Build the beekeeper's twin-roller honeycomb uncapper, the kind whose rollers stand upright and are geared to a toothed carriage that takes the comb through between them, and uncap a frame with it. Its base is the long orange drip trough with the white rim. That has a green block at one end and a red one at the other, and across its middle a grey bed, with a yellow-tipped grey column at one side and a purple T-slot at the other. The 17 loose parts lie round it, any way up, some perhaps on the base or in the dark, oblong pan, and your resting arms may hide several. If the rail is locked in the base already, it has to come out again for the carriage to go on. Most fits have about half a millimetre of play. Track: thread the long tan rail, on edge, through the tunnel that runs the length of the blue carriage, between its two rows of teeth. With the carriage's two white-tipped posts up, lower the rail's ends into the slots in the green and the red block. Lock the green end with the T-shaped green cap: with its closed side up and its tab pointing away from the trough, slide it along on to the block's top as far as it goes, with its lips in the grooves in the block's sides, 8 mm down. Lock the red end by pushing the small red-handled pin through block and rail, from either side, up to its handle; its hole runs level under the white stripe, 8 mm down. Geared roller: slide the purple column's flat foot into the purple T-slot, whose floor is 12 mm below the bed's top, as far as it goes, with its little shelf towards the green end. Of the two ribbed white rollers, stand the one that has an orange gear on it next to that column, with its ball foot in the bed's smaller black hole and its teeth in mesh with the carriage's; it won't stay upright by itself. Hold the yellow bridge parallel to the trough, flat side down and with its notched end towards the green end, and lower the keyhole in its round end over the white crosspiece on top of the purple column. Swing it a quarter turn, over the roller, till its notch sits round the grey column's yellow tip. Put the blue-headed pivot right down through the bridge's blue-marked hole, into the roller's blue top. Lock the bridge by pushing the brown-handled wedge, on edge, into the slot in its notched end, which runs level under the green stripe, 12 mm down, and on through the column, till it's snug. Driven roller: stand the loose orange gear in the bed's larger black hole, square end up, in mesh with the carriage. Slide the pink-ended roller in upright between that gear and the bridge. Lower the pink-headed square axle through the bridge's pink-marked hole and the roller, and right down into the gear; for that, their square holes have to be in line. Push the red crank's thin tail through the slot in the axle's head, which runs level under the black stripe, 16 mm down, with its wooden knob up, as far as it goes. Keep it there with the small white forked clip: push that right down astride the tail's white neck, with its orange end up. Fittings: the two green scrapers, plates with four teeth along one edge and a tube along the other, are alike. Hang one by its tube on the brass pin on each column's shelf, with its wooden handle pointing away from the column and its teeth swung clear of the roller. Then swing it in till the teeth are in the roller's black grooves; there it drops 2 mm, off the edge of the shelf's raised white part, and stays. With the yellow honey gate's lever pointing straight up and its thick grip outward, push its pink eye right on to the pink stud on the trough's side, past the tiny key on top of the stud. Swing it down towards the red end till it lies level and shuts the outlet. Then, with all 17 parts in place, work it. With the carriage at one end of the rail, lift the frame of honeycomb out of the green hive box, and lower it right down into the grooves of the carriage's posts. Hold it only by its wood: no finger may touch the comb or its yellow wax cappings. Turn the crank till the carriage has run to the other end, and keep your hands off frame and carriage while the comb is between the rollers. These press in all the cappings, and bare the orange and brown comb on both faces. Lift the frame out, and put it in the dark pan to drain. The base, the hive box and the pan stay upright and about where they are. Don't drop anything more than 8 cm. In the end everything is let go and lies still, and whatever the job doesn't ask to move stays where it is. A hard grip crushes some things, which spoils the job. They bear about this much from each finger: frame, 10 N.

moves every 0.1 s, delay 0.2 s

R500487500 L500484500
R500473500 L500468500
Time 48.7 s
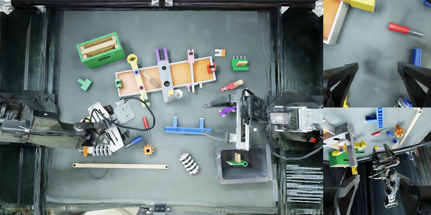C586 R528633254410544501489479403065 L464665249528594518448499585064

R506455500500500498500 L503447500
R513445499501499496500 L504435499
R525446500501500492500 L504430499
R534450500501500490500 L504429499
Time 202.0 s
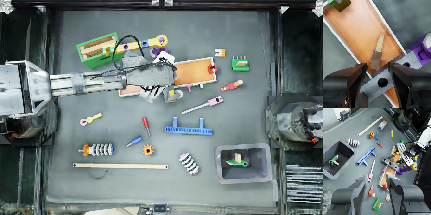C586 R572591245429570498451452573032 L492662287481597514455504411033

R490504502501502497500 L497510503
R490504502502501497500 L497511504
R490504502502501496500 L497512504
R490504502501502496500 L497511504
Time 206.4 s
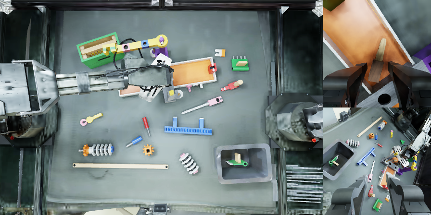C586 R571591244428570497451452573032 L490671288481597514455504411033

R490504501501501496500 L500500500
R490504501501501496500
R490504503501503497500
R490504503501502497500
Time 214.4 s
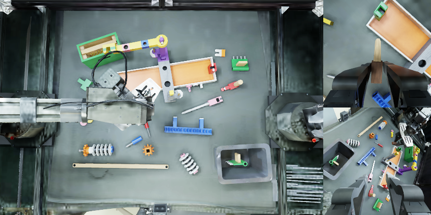C586 R572591244429570497451453573032 L477648263482597517430499429017

R490504501501501496500 L471514476499515500490
R491505501501502496500 L473519479499513500490
R490504502501502496500 L476524482499512500490
R490504501502501496500 L478525485499511500490
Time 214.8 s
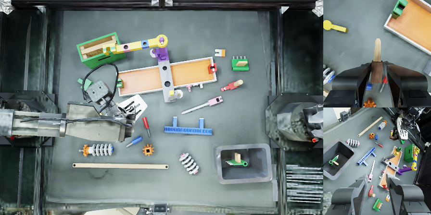C586 R571591245429570498452453574032 L467653255484597518419498441017

R490504502502501496500 L486517489499508500490
R490504502502501496500 L492515493500506500490
R490504502501502497500 L495516495500504499490
R490504502501502497500 L496518495500503500490
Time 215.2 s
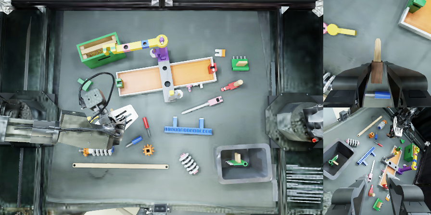C586 R572591245429570497451453573032 L461661252485597518415497448017

R490504502501502497500 L496517495
R490504502502502496500 L497513496
R490504502502502496500 L498511496
R490504501502501496500 L498510496
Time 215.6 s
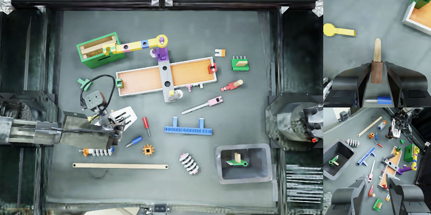C586 R571591245429570498452453574032 L460666251486597518414497449017

R490504501502501496500 L498510496
R490504502501502496500 L498510497
R490504502501502496500 L497508497
R490504503502502497500 L498508497
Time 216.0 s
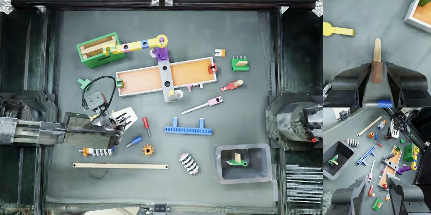C586 R572591244429570497451453573032 L460668251486597518414497449017

R489503502502502497500 L499508497
R490504501502501497500 L498507497
R490504500502500496500 L497505497
R491505501502501496500 L498503497
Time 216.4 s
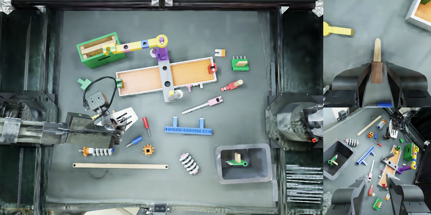C586 R571591245428570498452452573032 L461670251486597518414497449017

R491505502501502496500 L498503497
R490504502501502496500 L498503497
R490504503502502497500 L498502497
R490504502502502497500 L498502497
